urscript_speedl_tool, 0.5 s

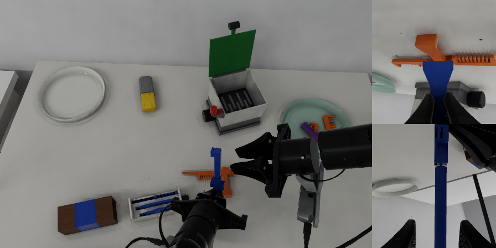R 100 490 212, -81 57 17, -34 -21 -92, 35. L 64 608 184, 34 66 68, -94 17 30, 12. Camera 688, 0 86 51, 100 0 0

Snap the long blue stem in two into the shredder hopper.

speedl(in_tool([-0.002, 0.006, 0.059, 0.00, 0.00, 0.00]), a=5) # right
rq_move(157) # right
speedl(in_tool([0.001, 0.001, 0.000, 0.00, 0.00, 0.00]), a=5) # left
rq_move(255) # left
